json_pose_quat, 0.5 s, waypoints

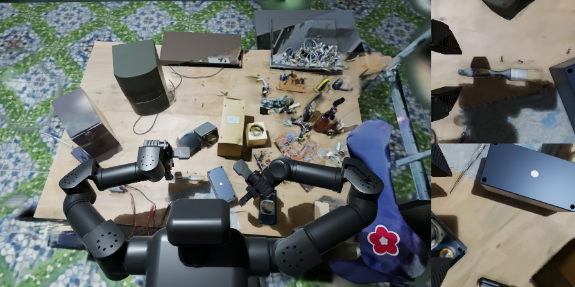R 255 -210 91, 3 3 -100, 63 -77 0, 108. L 369 163 93, -1 0 -100, -100 0 1, 48. Camera -11 -50 1244, 41 0 -91, -1 -100 -1
{"right": {"position": [0.255, -0.210, 0.091], "rotation": [0.009, -0.941, -0.337, -0.019], "gripper": 0.108}, "left": {"position": [0.369, 0.163, 0.093], "rotation": [0.005, 0.709, -0.705, -0.004], "gripper": 0.048}}

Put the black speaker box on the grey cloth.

{"right": {"position": [0.285, -0.145, 0.087], "rotation": [0.002, -0.964, -0.267, -0.009]}, "left": {"position": [0.382, 0.215, 0.118], "rotation": [-0.001, 0.709, -0.705, 0.000]}}
